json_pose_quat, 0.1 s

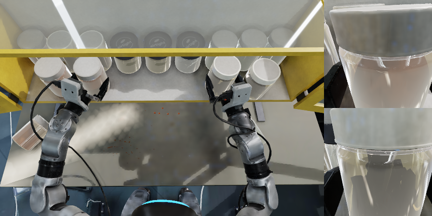R 458 -149 256, 95 30 11, 30 -95 -3, 79. L 434 236 253, 95 -30 -1, -30 -95 -5, 80. Camera 90 7 805, 41 3 -91, 6 -100 0
{"right": {"position": [0.458, -0.149, 0.256], "rotation": [0.124, -0.660, -0.093, -0.735], "gripper": 0.079}, "left": {"position": [0.434, 0.236, 0.253], "rotation": [0.090, 0.700, -0.127, 0.697], "gripper": 0.080}}

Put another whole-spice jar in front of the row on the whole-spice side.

{"right": {"position": [0.458, -0.142, 0.257], "rotation": [0.125, -0.655, -0.104, -0.738], "gripper": 0.050}, "left": {"position": [0.437, 0.231, 0.250], "rotation": [0.091, 0.701, -0.132, 0.695], "gripper": 0.050}}
